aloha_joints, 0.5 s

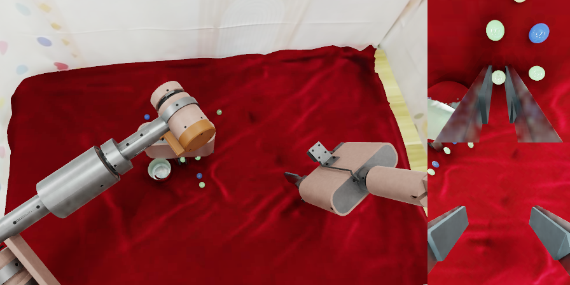R joints 116 -88 -108 -105 19 100 -11, 433 -142 113, 40 30 -87, 61 -80 1, 67. L joints -124 -97 148 -71 -25 95 -58, 493 110 12, 0 0 -100, 1 -100 0, 12. Camera 258 61 695, 37 -4 -93, -4 -100 2
[-2.168, -1.696, 2.581, -1.238, -0.435, 1.666, -1.004, 0.16, 2.029, -1.528, -1.885, -1.833, 0.336, 1.739, -0.198, 0.86]

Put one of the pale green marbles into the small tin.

[-2.186, -1.678, 2.566, -1.344, -0.459, 1.766, -1.028, 0.10, 2.029, -1.528, -1.885, -1.833, 0.336, 1.739, -0.198, 0.87]
